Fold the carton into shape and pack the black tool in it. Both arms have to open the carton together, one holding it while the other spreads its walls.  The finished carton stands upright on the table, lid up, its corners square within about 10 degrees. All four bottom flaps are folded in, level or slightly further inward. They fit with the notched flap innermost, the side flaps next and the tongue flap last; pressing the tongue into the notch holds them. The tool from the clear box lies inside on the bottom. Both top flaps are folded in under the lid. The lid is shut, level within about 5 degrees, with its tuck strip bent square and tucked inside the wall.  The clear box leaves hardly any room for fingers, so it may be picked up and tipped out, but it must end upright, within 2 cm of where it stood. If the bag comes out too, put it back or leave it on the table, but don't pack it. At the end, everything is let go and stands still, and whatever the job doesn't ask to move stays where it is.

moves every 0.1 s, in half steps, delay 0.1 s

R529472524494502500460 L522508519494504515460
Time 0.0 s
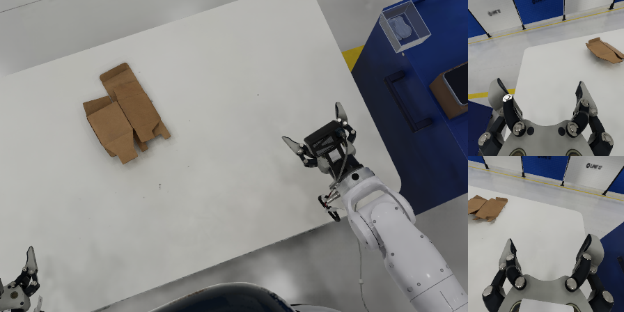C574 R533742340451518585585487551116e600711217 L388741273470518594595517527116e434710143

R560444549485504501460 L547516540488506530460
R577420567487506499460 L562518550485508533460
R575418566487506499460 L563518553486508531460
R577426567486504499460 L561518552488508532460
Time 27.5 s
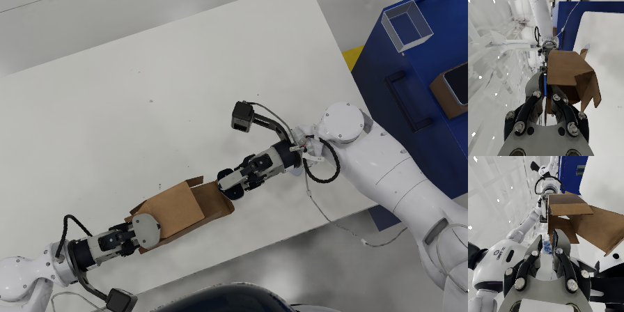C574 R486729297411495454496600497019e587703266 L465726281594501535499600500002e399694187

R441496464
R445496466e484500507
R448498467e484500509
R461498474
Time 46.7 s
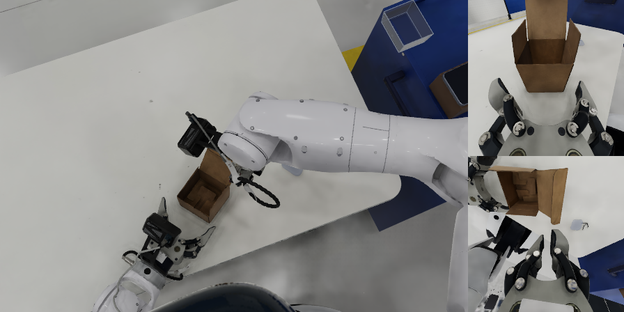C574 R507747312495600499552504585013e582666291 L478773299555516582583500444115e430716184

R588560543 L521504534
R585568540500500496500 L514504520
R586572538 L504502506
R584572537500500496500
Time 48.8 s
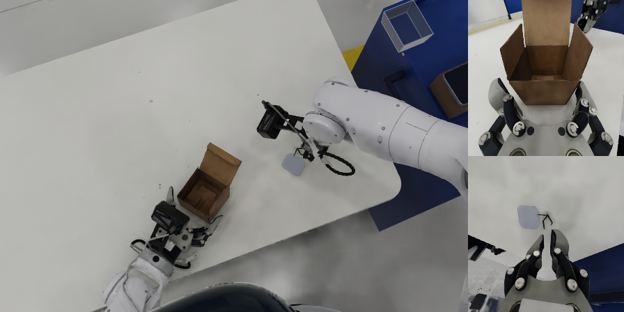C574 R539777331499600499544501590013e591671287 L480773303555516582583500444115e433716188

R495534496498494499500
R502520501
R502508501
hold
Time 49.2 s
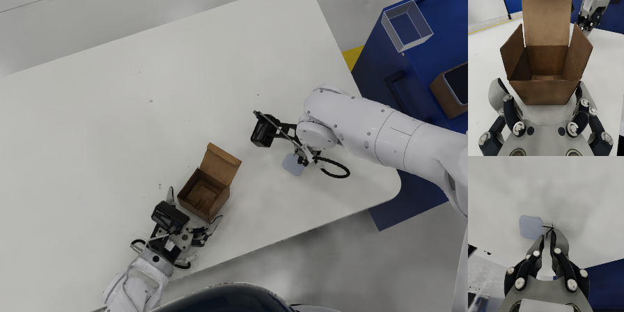C574 R537783330499600499539502592013e587674287 L480773303555516582583500444115e433716188

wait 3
R500502500
R500506500
R501508498
R501508498
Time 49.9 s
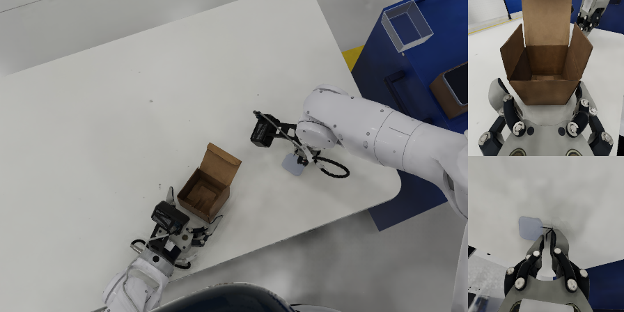C574 R537784330499600499539502592013e587675287 L480773303555516582583500444115e433716188

R500506500
R500500500
R500500500
R501498498
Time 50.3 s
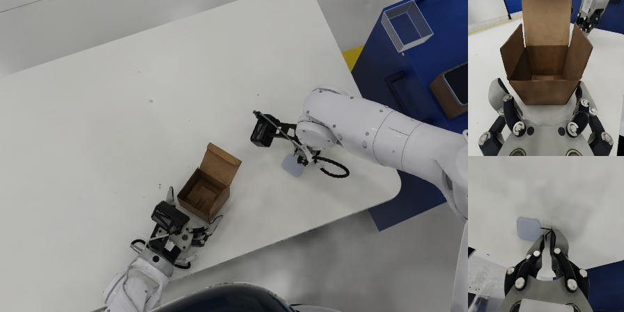C574 R537784330499600499539502592011e587675287 L480773303555516582583500444115e433716188

hold
hold
hold
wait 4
R499500502500500500488 L500500500500500500473
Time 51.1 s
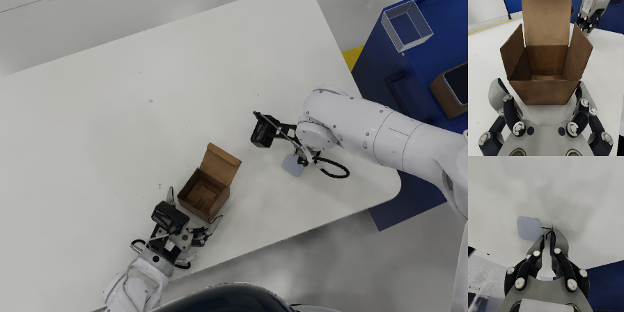C574 R537784330499600499539502592012e587675287 L480773303555516582583500444115e433716188

R499502502500500500488 L500500500500500500473
L500500500500500500482
L500500500500500500492
R500480500 L500500500500500500492
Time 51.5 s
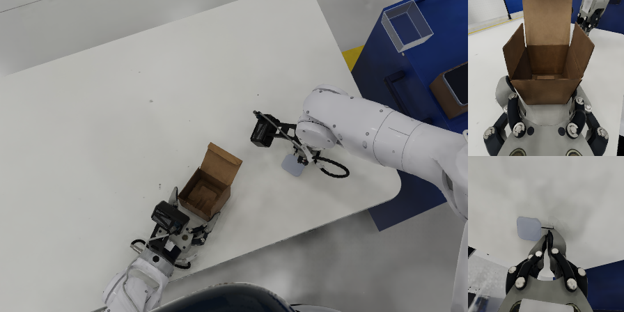C574 R537784330499600499539502592003e588674287 L480773303555516582583500444097e433716188

R498456499 L500500500500500500492
R479436494502502501498
R456426487501504503498
R434420476499504504498
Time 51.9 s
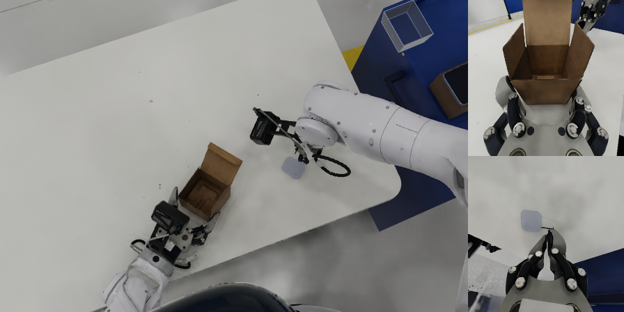C574 R535773328500600498541502591003e589670288 L480773303555516582583500444097e433716188

R426418475501506503498
R421416471501504503498
R418416468500504504498
R419418471500504504498
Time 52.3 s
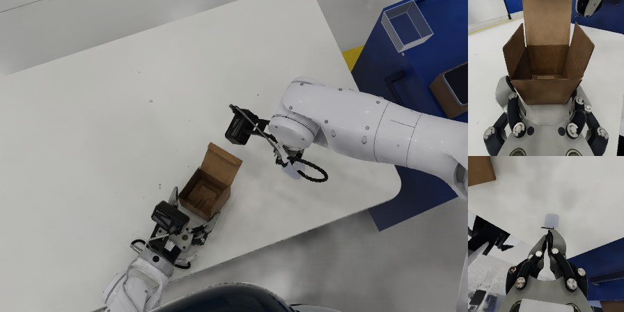C574 R521758322499600498546502589003e587666290 L480773303555516582583500444097e433716188

R419418471499504502498
R414426468499506502498
R408434466501506503498
R402466460501506503498
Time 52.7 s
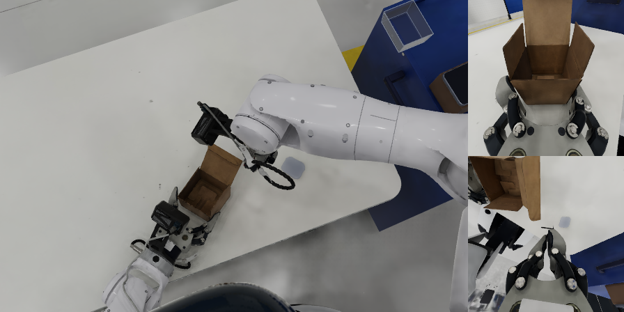C574 R505744315499600497550503586003e578663293 L480773303555516582583500444097e433716188

R395490457500506504498
R408510460499506502498e420498507
R421518465497506501498e426496503
R448516480
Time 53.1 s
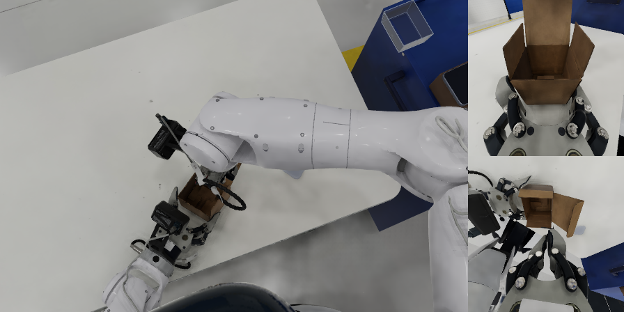C574 R486744307497600496554505584003e565663295 L480773303555516582583500444097e433716188

R464510488500502500498
R483506495
R494504498
hold
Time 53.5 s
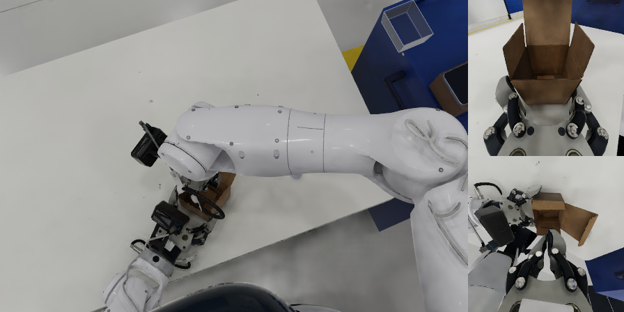C574 R482745305497600496555504583003e559664294 L480773303555516582583500444097e433716188

hold
R501528498
R501556496501498503498
R505576491
R503578493
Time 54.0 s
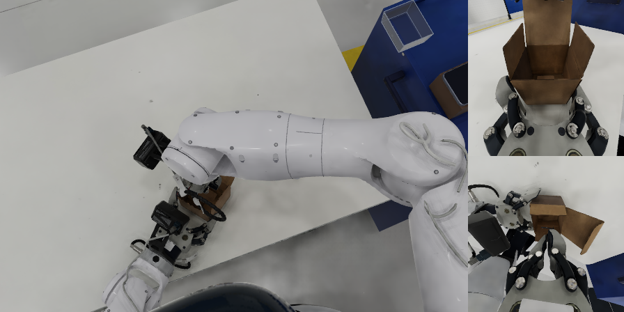C574 R482754305496600497554505584002e558668293 L480773303555516582583500444097e433716188

R500580494
R500582496
R500578494
R500572494
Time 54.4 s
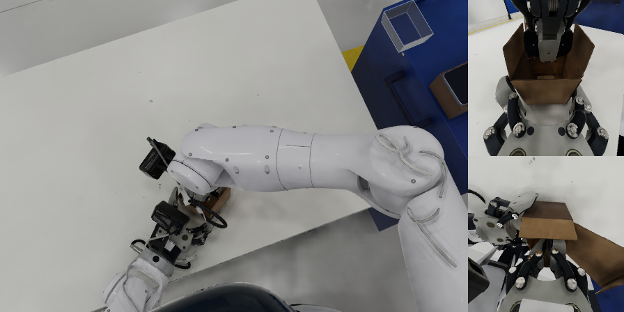C574 R482770304496600497554505584002e556675291 L480773303555516582583500444097e433716188

R500554496
R501540498
R500520500
R501508498
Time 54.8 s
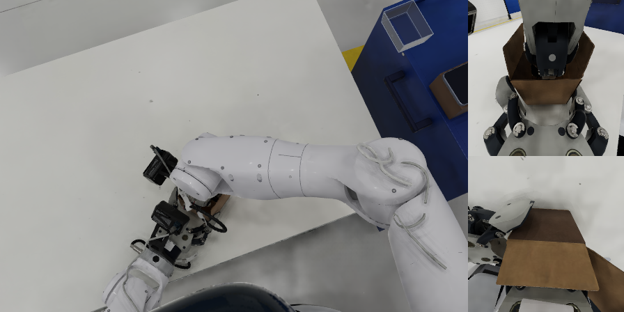C574 R482778304496600497554505584002e553679289 L480773303555516582583500444097e433716188

hold
hold
R498500499499500502514
R498500499499500502509
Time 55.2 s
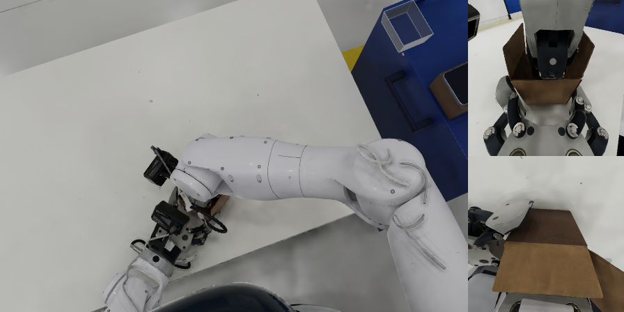C574 R482778304496600497554505584004e553680289 L480773303555516582583500444097e433716188

R500500500500500500506
hold
hold
hold
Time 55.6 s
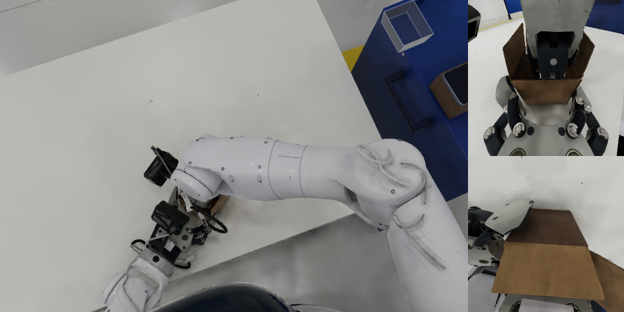C574 R482778304496600497554505584011e554678289 L480773303555516582583500444097e433716188

R499462502
R501424503
R496396509500498504500
R496390509502498505500
R476408523505500508500
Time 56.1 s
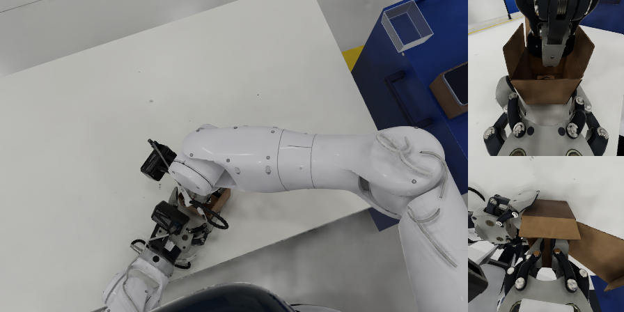C574 R482761304495600496554505584011e556672292 L480773303555516582583500444097e433716188

R453426533505500508500
R429462545505500508500
R410486555507500509500
R430534541504502506500
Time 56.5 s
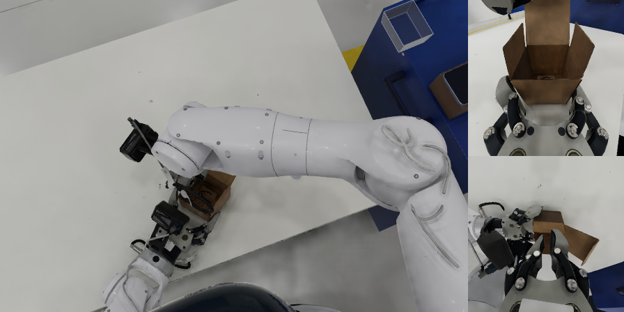C574 R469752313489599500553505585011e551669292 L480773303555516582583500444097e433716188

R456568526502502505500
R489564506
R506536496
R525512484
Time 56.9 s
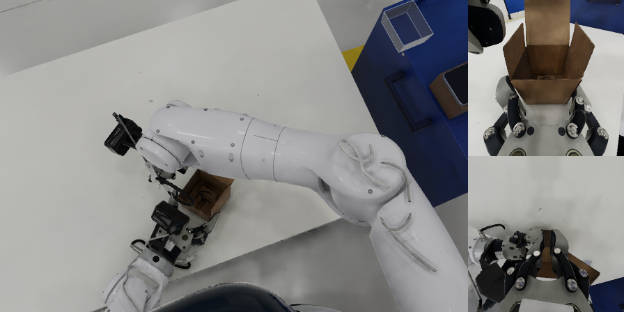C574 R464761315487599501554506584011e545673289 L480773303555516582583500444097e433716188

R544502474
R553504469
R551506468
R547512469
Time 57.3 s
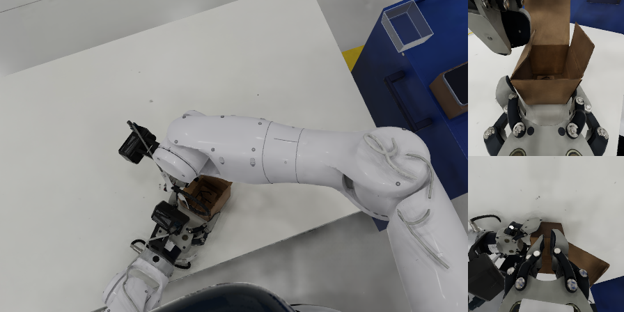C574 R471761311487599502554506584011e552673291 L480773303555516582583500444097e433716188

R542516474e544518498
R524514483e525518497
R508508490
R509460493497500497500
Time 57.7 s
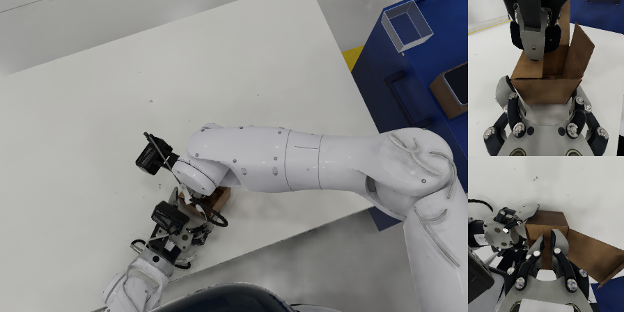C574 R478764307487599502554506584011e561674292 L480773303555516582583500444097e433716188

R518418492496500494500
R540426481
R563458465501500498500
R587490448
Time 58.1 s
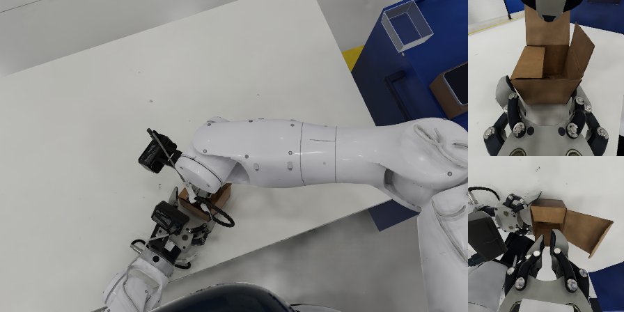C574 R486752302490599500554506584011e568670293 L480773303555516582583500444097e433716188

R588500444497498497500
R566538457
R538572470
R517562485
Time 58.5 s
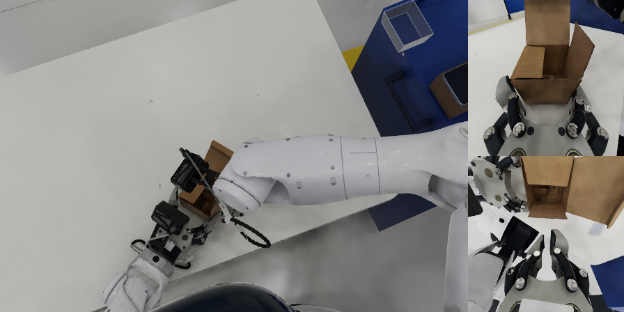C574 R498758295491600499554506584011e578670291 L480773303555516582583500444097e433716188

R504536495
R475510516
R458500525
R449498532
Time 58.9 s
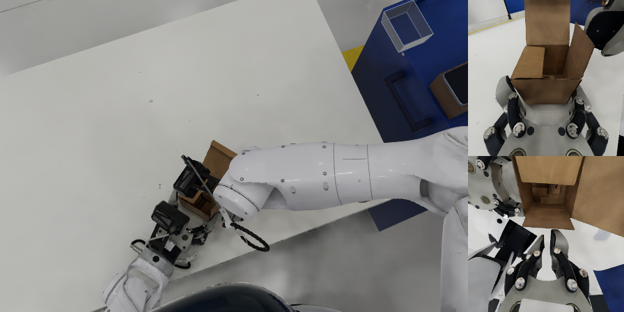C574 R495762296492600498554506584011e575673291 L480773303555516582583500444097e433716188

R448500534
R454508529
R459512527
R477510515
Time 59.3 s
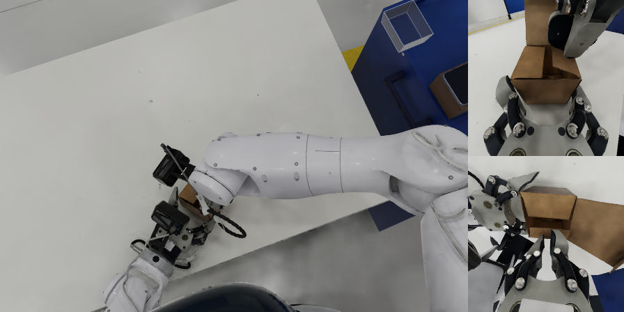C574 R486764302491600499554506584011e567674292 L480773303555516582583500444097e433716188

R492506503
R497462507500500506500
R496420516499500514500
R500402534498502521500
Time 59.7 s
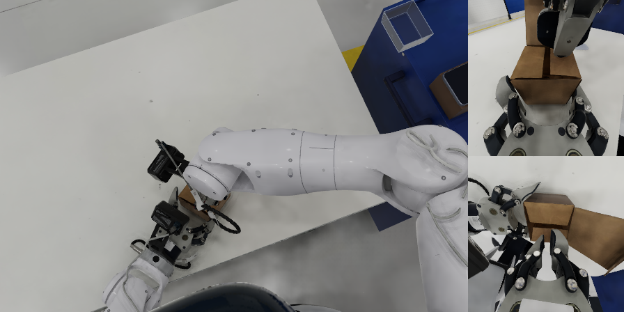C574 R485757303487599498553509584011e568673292 L480773303555516582583500444097e433716188

R507408543496502522500
R522430564492504525500
R533446581491504529500e567500488
R542478590488508530500e559514482
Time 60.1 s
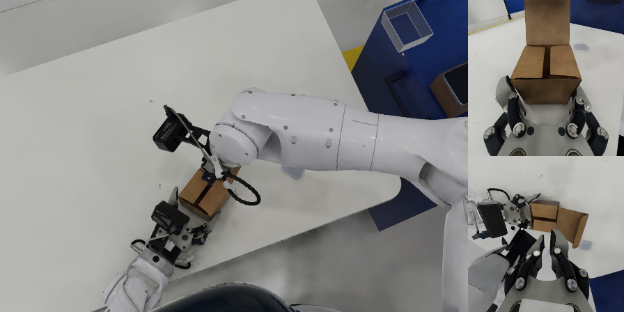C574 R487742315469595493550523583011e579669292 L480773303555516582583500444097e433716188

R543502581485510528500
R544532573484510526500
R541548565484508526500
R523556530485506516500
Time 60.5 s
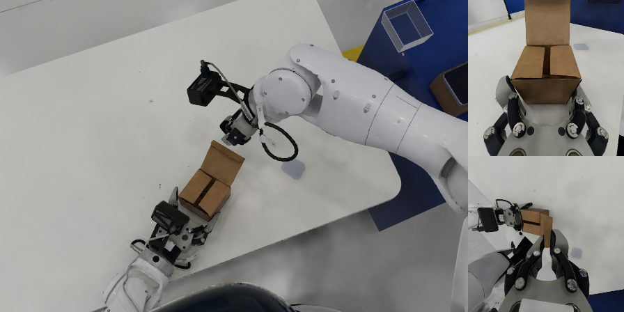C574 R495746329450585484546542578011e585672289 L480773303555516582583500444097e433716188

R504554501492506505500
R490538487494500504500
R495528490
R500516496
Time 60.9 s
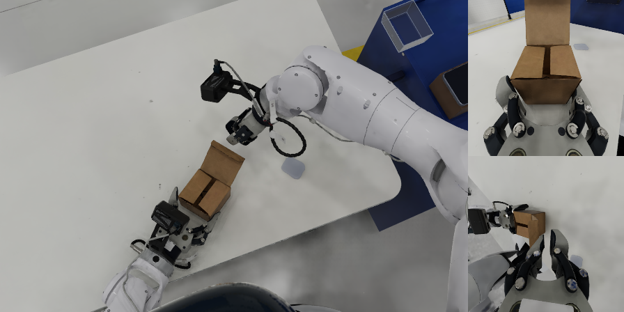C574 R495753329447582481547547575011e583676288 L480773303555516582583500444097e433716188

R500506496
hold
hold
R493502474500500496488
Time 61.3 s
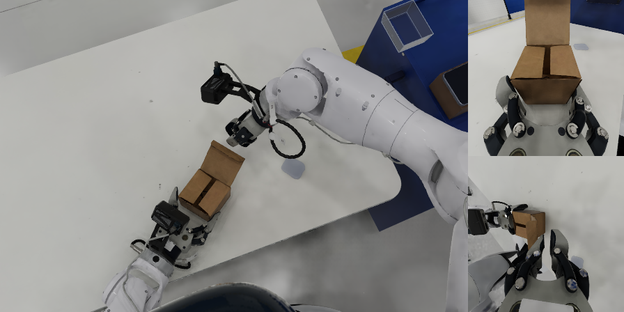C574 R495754329447582481547547575011e583676288 L480773303555516582583500444097e433716188

R487502446500500494488
R473484432500498494500
R467470431499496491500
R458476432502494490500
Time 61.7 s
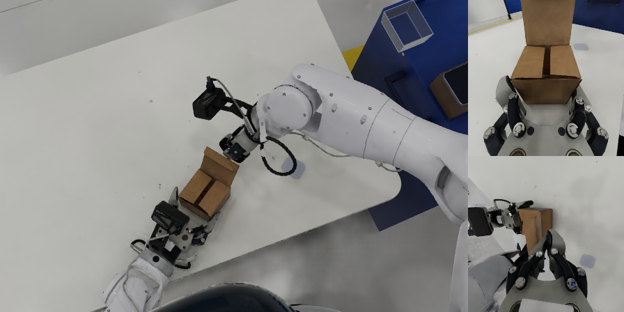C574 R490752318452585481550545574000e584676288 L480773303555516582583500444097e433716188

R456494431505492487500
R460520433511492478500
R463534441515492474500
R472532455512492479500e449516504
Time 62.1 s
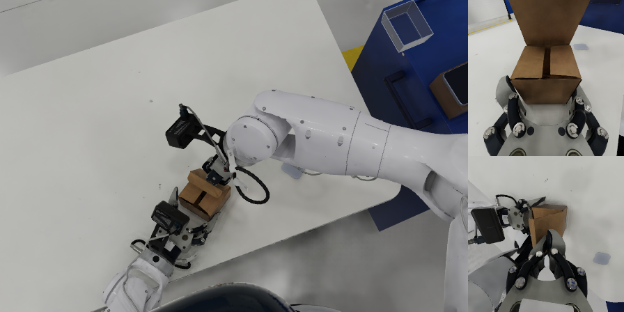C574 R483754306465593487553531579000e579676289 L480773303555516582583500444097e433716188

R484528470508494484500e461516500
R491520484506498490500
R494514489503498493500
R500508494
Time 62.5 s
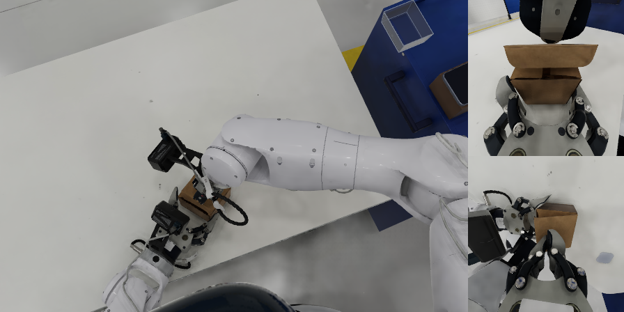C574 R480759302473596490553523582000e572678289 L480773303555516582583500444097e433716188

hold
hold
hold
R500506500503500499500
R499512497
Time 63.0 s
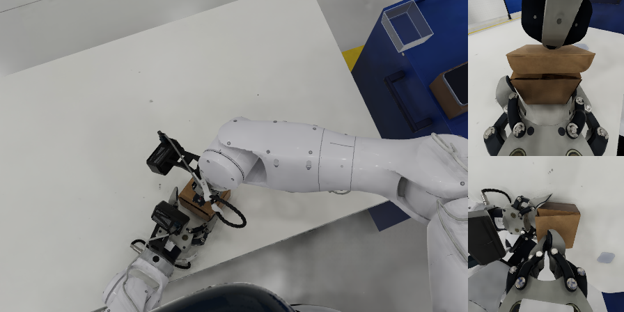C574 R481759302474596491553522582000e571679289 L480773303555516582583500444097e433716188

R497510497
R498512495502500501500
R497514497
R498512493
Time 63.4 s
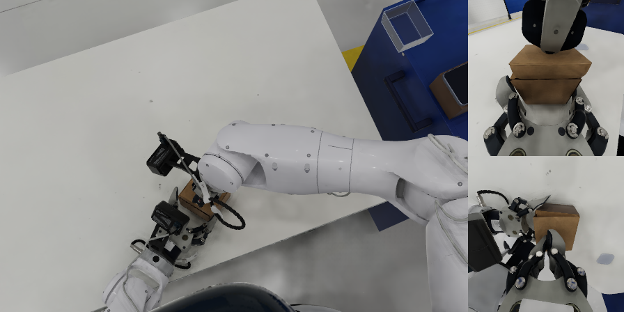C574 R480761302474596493553521582000e571679289 L480773303555516582583500444097e433716188

R498510495503500499500
R499512497
R500516496
R502516494
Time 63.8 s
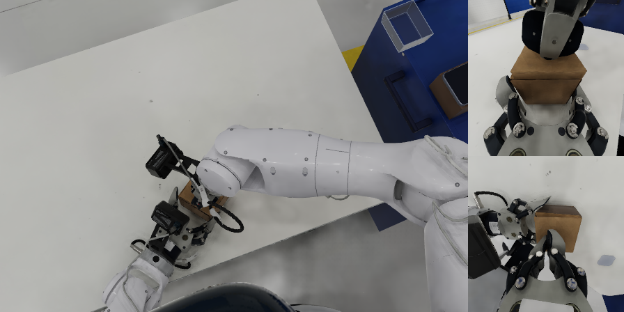C574 R479763302474596494554519582000e570680289 L480773303555516582583500444097e433716188

R502512494
R502508494
R502506494
R501504496
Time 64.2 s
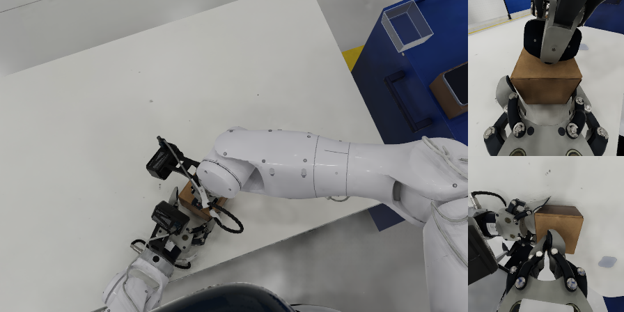C574 R480764301474596494554519582000e570680289 L480773303555516582583500444097e433716188

R501504496
R501504496
R501504496
R501504496
R501480496498498499540 L500500500500500500520
R501456496498498499540 L500500500500500500520
R509436505502500501540 L485498477500500500515
R512426513503502503530 L471496454
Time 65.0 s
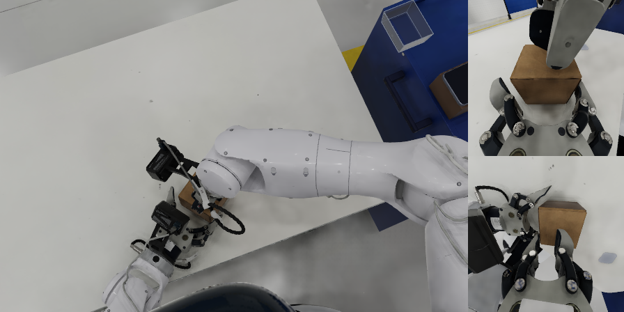C574 R481758300475597493553520583042e573678290 L480773302556516582583501444115e431716186

R534428522501500503518 L459494439
R555432530501500503508 L461486435
R560442532 L464470439
R552450527 L465458441
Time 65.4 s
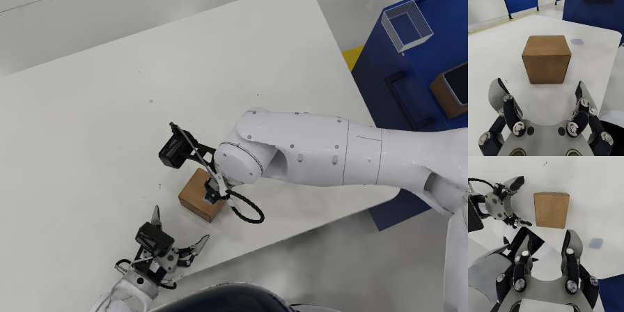C574 R491746304475597493553520582059e581672290 L472770289555517582583500444115e424714175

R534462518 L475462458
R522470515 L483474472
R508482507 L494486487
R502490507 L496496494
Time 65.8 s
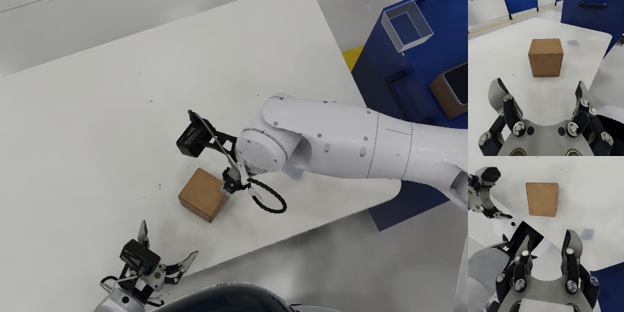C574 R497741306475597493553520582059e587669289 L468765283555517582583501444115e419711167

R497492503
R497492503
R497494503
R497494503
R499494502
R499496502
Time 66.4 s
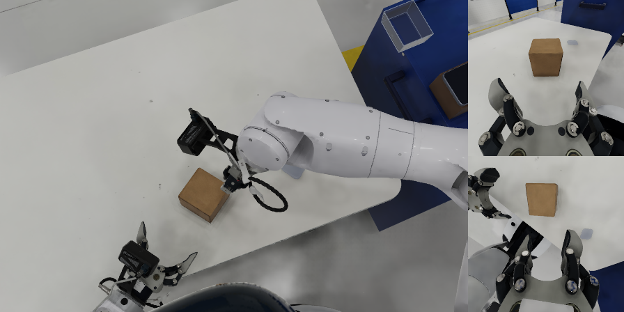C574 R496741307474596493553520583059e588669289 L468765283555517582583500444115e418711166

hold
hold
hold
hold
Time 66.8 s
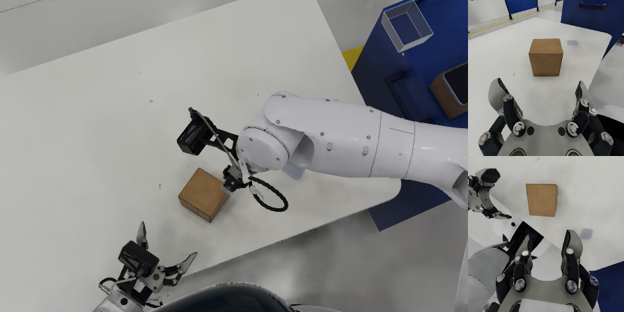C574 R496741307474596493553520583059e588668289 L468765283555517582583500444115e418711166

hold
hold
hold
hold
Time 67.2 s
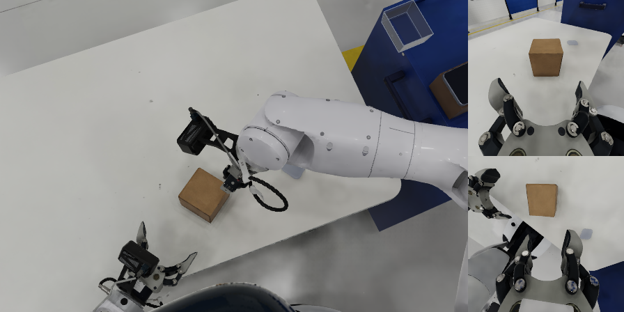C574 R496741307474596493553520582059e588668289 L468765283555517582583500444115e418711166

hold
hold
hold
hold
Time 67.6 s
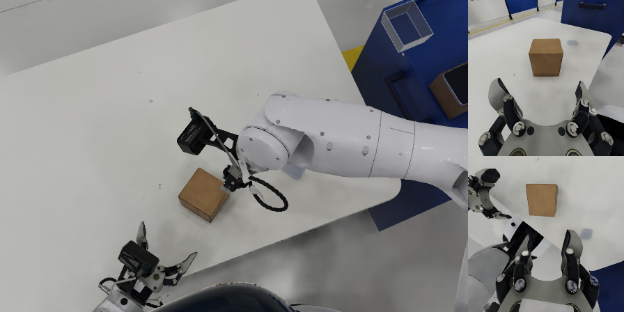C574 R496741307474596493553520582059e588668289 L468765283555517582583500444115e418711166

done
